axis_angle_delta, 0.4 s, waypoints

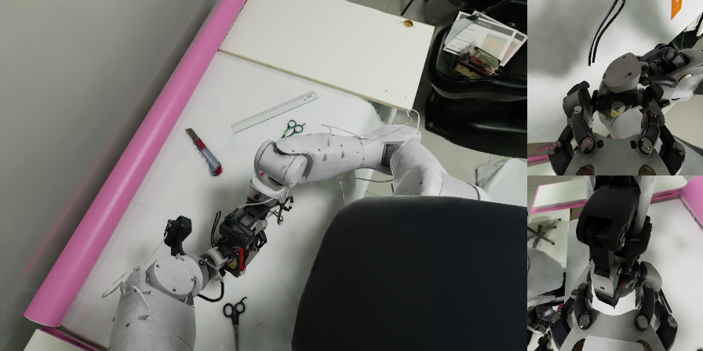R 325 -61 136, 13 86 -50, 98 -19 -7, 75. L 329 -64 139, -21 -52 -83, -39 -73 56, 83. Camera 211 23 917, 15 -35 -92, -92 -39 0

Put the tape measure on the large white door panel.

right position: 0.1 -0.1 0.1; rotation: -0.38 -0.62 -0.69 0.4; gripper: 3.4
left position: 0.4 1.6 2.1; rotation: 0.25 0.90 -0.35 0.3; gripper: 8.4
